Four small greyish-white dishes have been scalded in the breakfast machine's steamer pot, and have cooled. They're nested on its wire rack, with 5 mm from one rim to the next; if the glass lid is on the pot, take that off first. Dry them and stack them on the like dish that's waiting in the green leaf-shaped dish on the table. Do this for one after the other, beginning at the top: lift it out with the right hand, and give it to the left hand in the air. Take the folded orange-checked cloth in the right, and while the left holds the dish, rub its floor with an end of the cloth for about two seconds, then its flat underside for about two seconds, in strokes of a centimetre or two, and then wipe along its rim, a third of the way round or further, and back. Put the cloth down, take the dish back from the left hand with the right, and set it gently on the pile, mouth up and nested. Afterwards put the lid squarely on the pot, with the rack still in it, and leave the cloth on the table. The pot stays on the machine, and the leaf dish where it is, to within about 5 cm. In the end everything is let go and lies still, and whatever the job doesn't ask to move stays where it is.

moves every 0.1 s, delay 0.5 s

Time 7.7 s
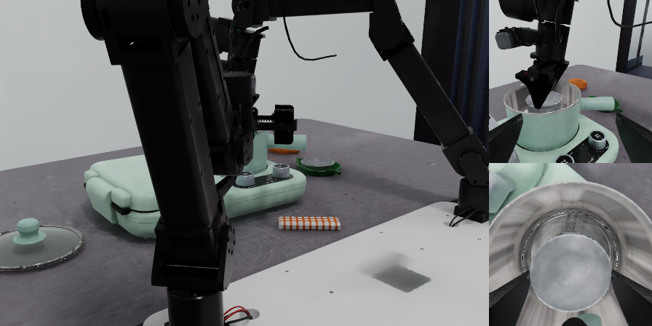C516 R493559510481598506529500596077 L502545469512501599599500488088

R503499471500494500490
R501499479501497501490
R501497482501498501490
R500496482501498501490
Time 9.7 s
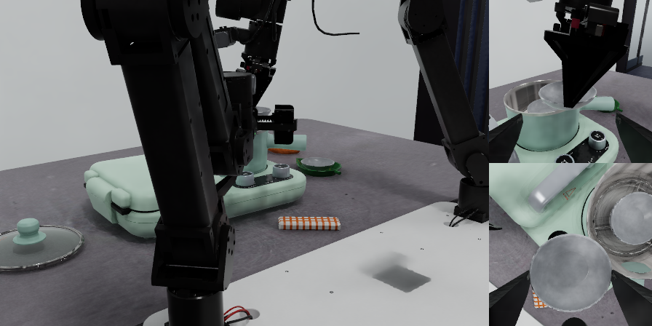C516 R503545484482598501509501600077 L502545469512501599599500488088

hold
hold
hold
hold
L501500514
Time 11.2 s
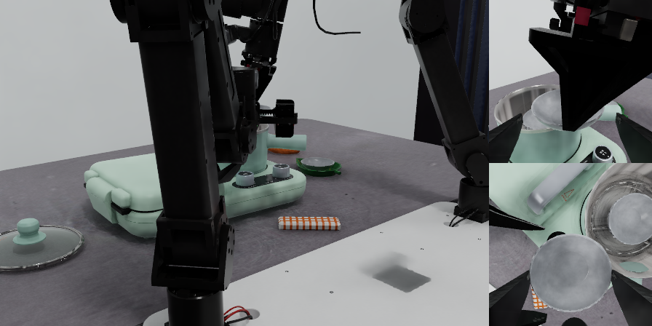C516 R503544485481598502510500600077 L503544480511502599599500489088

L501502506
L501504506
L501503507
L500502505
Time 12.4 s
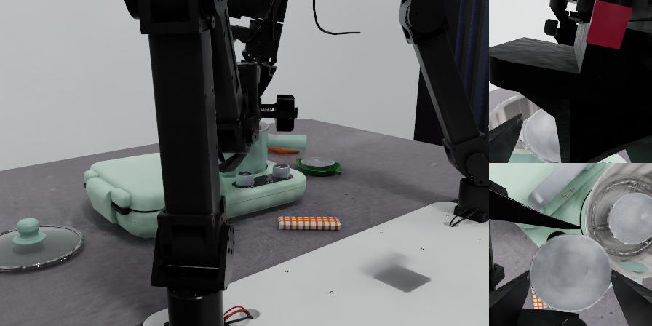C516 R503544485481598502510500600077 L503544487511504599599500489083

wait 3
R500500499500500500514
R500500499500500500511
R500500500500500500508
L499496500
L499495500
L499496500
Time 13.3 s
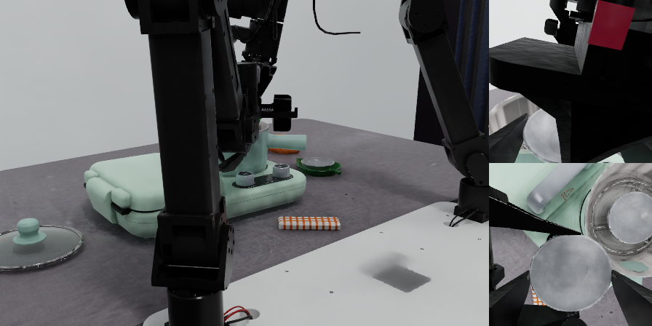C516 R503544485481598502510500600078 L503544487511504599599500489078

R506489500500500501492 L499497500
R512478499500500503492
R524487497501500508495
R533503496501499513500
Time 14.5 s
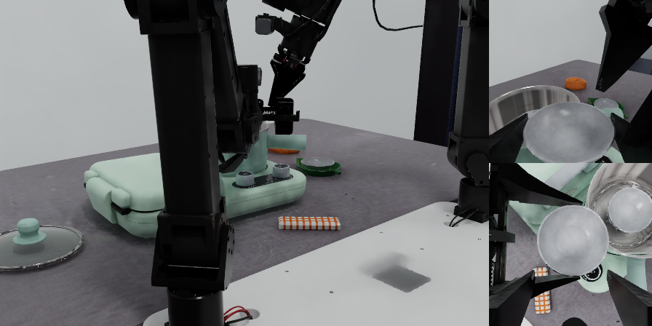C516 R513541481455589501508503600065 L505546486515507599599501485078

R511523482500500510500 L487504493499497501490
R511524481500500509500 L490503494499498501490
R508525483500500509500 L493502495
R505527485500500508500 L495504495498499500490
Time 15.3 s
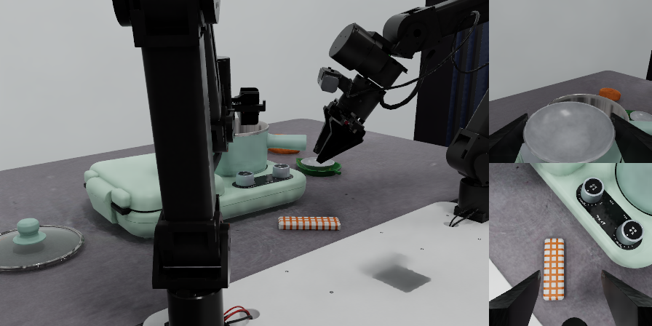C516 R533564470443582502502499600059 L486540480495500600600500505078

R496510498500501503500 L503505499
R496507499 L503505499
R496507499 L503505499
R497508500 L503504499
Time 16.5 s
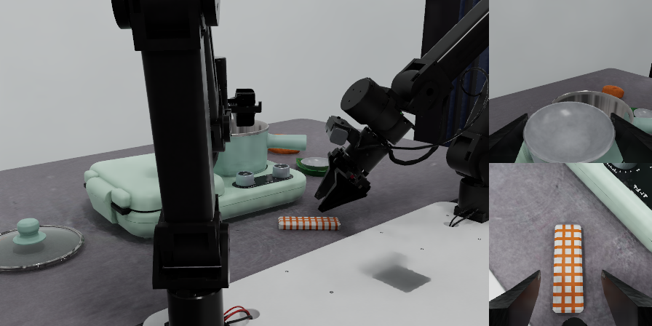C516 R533583464437578502502499600059 L485540479494502600600501506078

hold
hold
hold
R497506500
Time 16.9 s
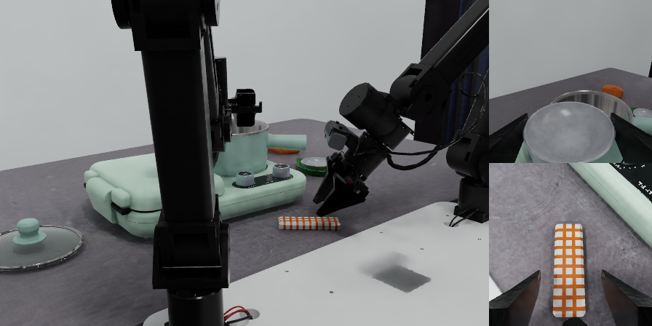C516 R532584464437577502502499600059 L485540479494502600600501506078

R495511500
R495512500
R496506499
R497505499
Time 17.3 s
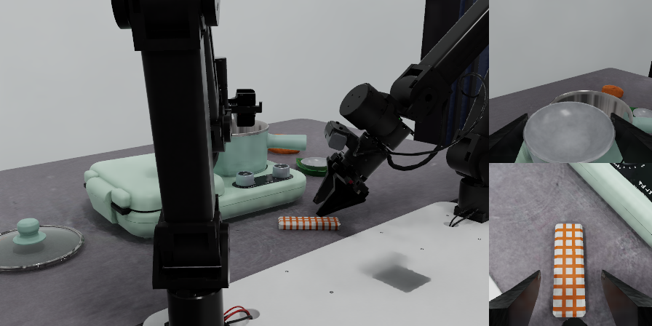C516 R532584464437577502502499600059 L485541479494502600600501506078

R497506499
R497507498
R497506498
R497505498
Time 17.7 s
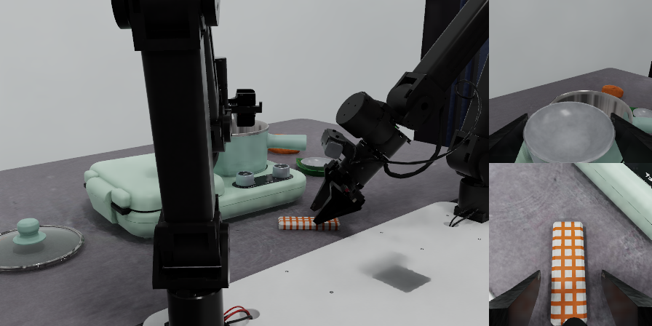C516 R531588464437578502503499600059 L485541479494502600600501506078

R497505498
R499504499499499501462
R501503499500499500462
R502503500500499499477
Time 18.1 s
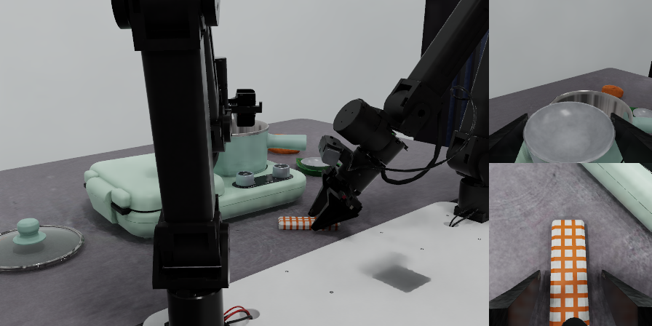C516 R530591464437578503503499600059 L485541479494502600600501506078

R502502501501499498489
R502502500501499498489
R503503500501500498489
R503503500
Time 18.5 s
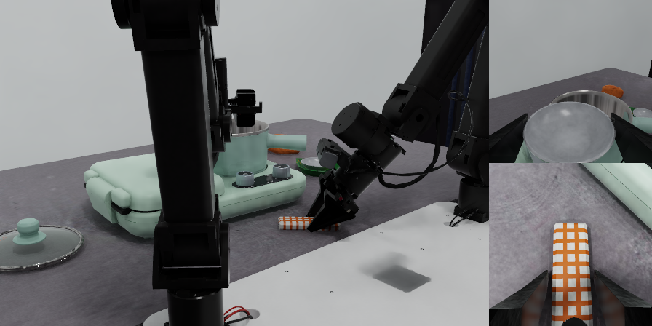C516 R528592464436576502503500600039 L485541479494502600600501506078

R502502501
R502502501
R502501501
R502501501
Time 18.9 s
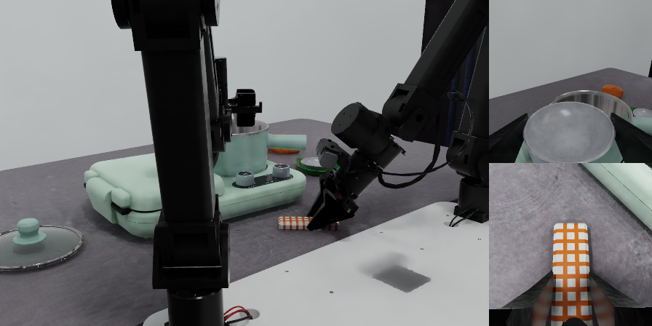C516 R528592464436576501502500600033 L485541479494502600600501506078

R502502501
R501502501
hold
R501490501
R501479501
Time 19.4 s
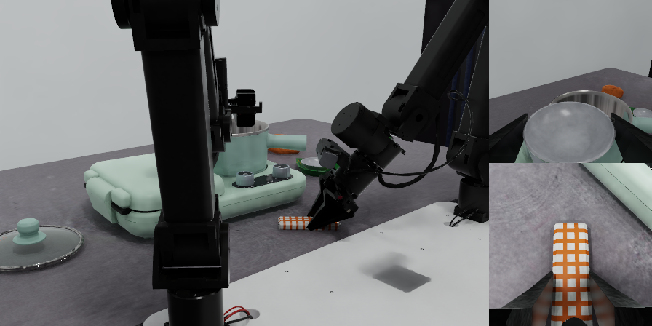C516 R528592464436577502502500600033 L485541479494502600600501506078

R502469503
R500461504498500501490
R500474503
R505478506498500498490 L511503505500503500490
R509474512498500497490 L523505509500506500490
R505477508 L518502507501505500490
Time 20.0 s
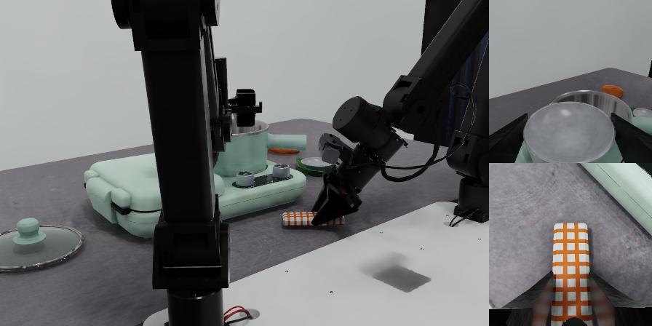C516 R531588465438579503503498600033 L485541479494502600600501506078

R504478508498500499490 L520497510503505500490
R505474511498500498490 L528497514503507500490
R502475510 L525498511502506500490
R500473509499499499490 L520497509502505500490
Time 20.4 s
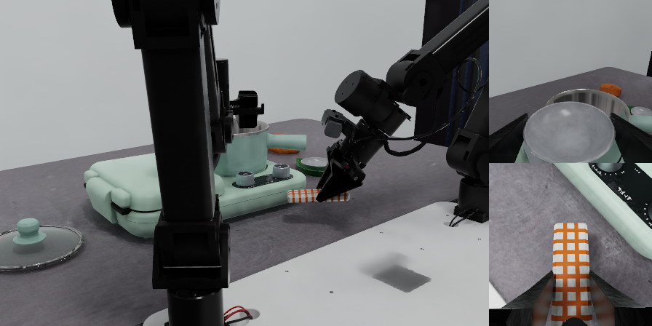C516 R533579468441581504505498600033 L488543480497503600600501503078

R498468512498500498490 L519496510503505500490
R495473508 L513496507503503500490
R495475507499499500490 L505495504504502520490
R494469509498499499490 L501493502507501540490
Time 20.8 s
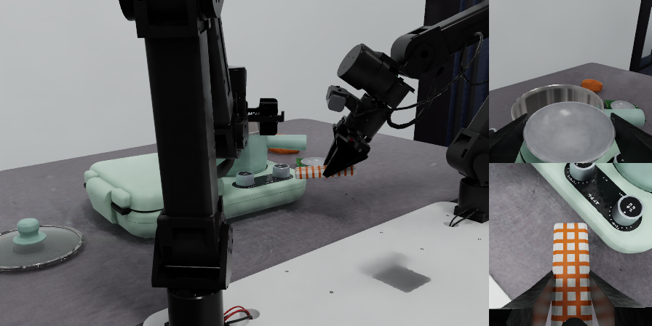C516 R536570474444583505507499600033 L497545483506504600600500494078

R489463511498500501490 L500494502508501551490
R488467508498499500490 L500495502508500554490
R491480503 L500495502505500535490
R488483500 L500496502505500535490
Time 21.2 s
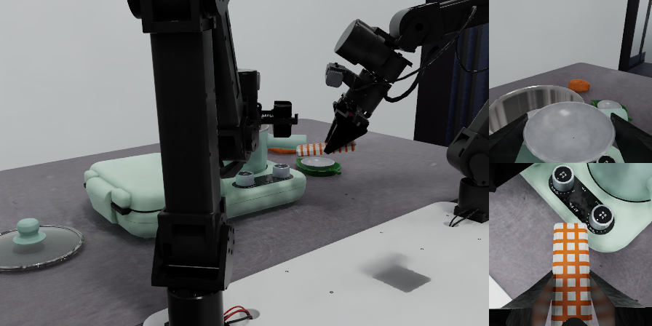C516 R537561479448585506509499600033 L503546486512503599599504488078

R484482499499499502490 L500496502506500539490
R484482499499500503490 L500496502505500533490
R485486498499500503490 L500495502505500532490
R485488498499499503490 L499495502506500534490
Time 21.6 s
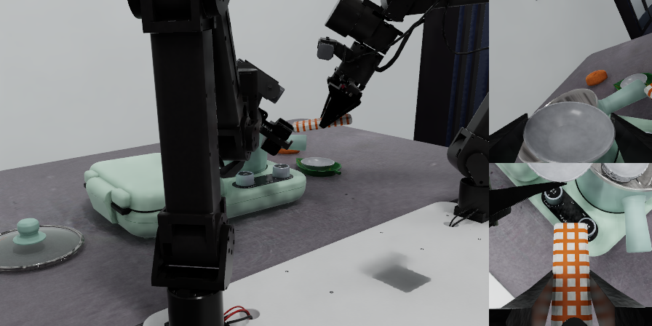C516 R535551483451587506511499599033 L503546486512503599581558488078

R484488498499499504490 L499495502505500533490
R488490498499500504490 L500495501504500521490
R489491497499500504490 L499496501503499510490
R488491497499500504490 L500496502502499503490
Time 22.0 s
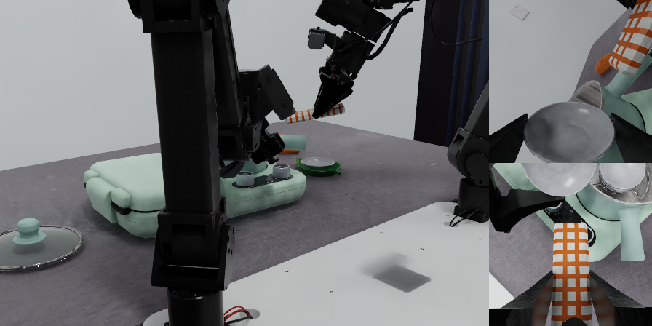C516 R532547484454588506510499599033 L503546486513503599549587491078

R486491497499500504490 L499496502
R489492497499500504490 L499496501
R490492497499500504490 L499496501
R489491497499500504490 L499496501
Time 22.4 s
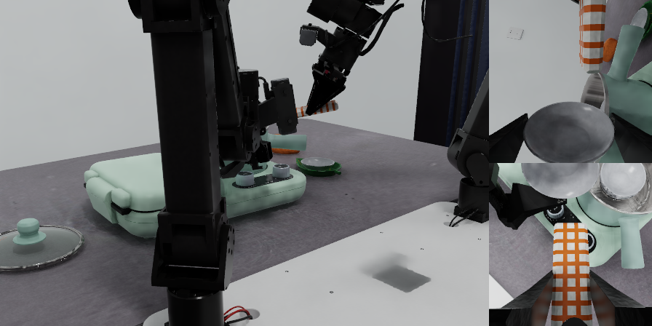C516 R529545484454589506510499599033 L503546486513503599518598495078

R490492498499499504490 L499497501
R492493498499499504490 L500498501
R493493498499499504490
R493493498499500504490
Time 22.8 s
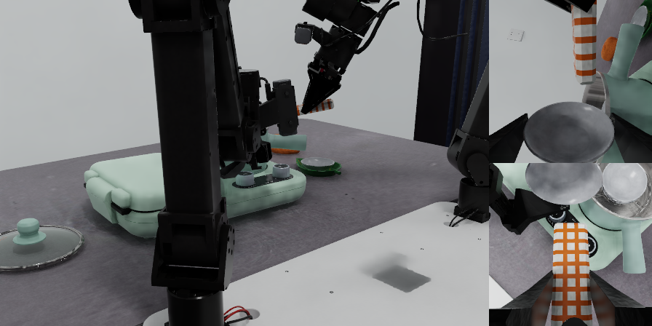C516 R527545483454589506510499599033 L503546486512503599516599495078

R493493498499500504490
R493493498499499504490
R494495499499499503490
R496497499
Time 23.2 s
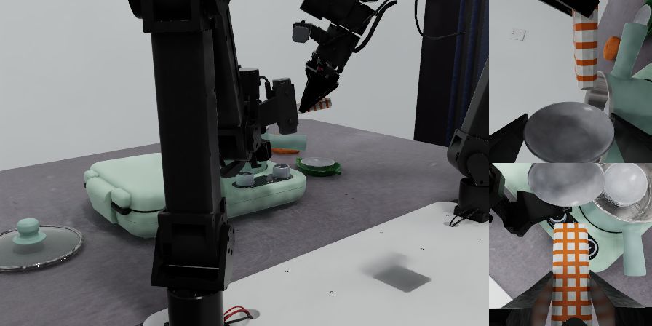C516 R526544483454589506510499599033 L503545486512502599516599496078

R497498499
hold
hold
hold
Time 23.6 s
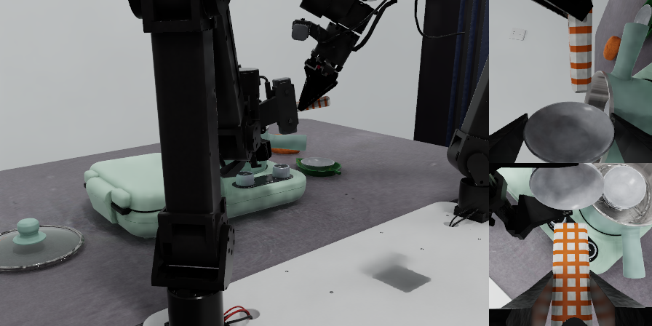C516 R525543483453588505510499599033 L503545486512502599516599496078

hold
R489501499
R478502499
R473503498
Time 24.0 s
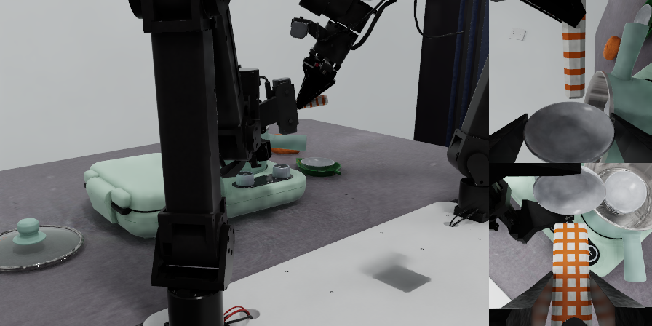C516 R524543482452587505510500600033 L503545486512502599516599496078

R474503498
R480502498
R486501499
R494500505
R498500510 L502500500
R500500512 L503500500
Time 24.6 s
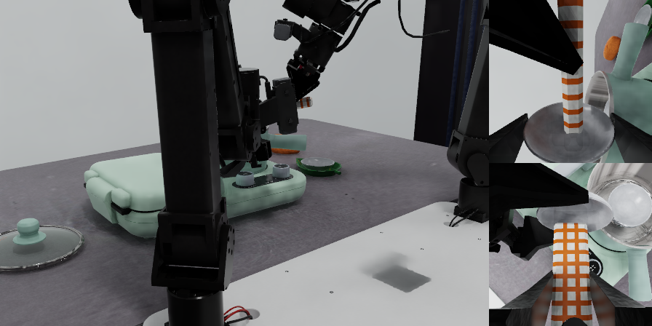C516 R516544482452587504509500600033 L503545486512502599516599496078

R500500513 L503499499
R499500504 L503499499
R498499496 L502500500
R497499492
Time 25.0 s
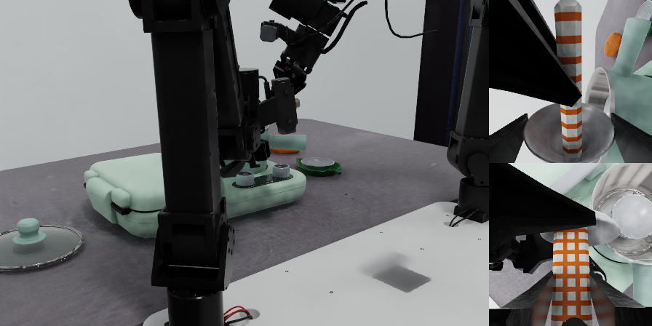C516 R512544482452588503509501600033 L502545487510502600516599497078

R497500488
R498500496
R499500506
R499500511
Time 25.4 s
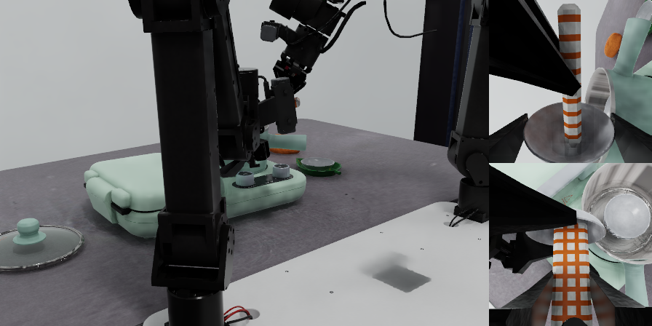C516 R512544485452588504509501600033 L502545487510502599516599497078

R500500513
R499500505
R497500496
R497500492
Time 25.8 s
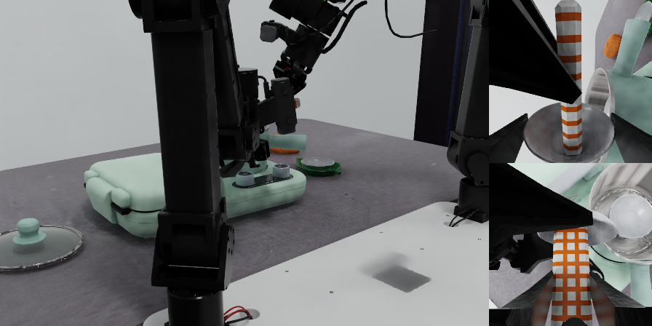C516 R512544482452588504509500600033 L502545487511502599516599496078

R496500489
R497500497
R498500506
R499500510
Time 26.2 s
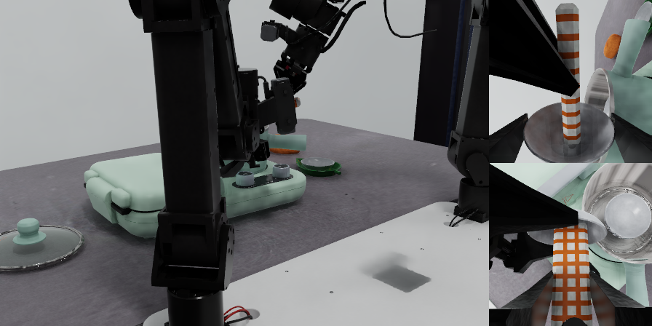C516 R512544484452588504509501600033 L502545487511502599516599496078

R499500513
R498499506
R497499496
R497499492
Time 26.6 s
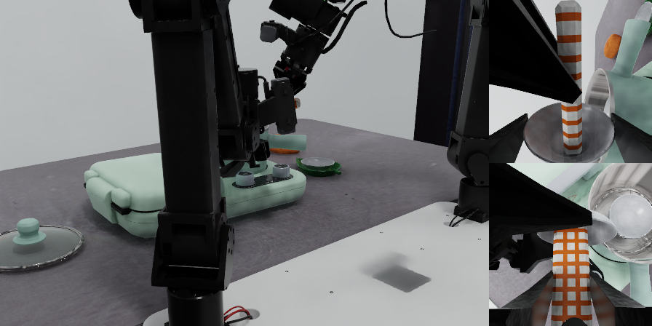C516 R512544482452588504509500600033 L502545487511502599516599496078

R496499489
R501499493
R504498499
R506498502
